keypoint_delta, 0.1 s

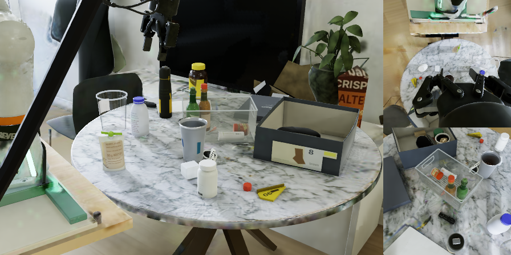R -102 244 1109, -23 97 0, -54 -13 83, 81. Camera 596, 0 38 93, 100 0 0

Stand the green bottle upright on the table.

R520521550503499493500501501
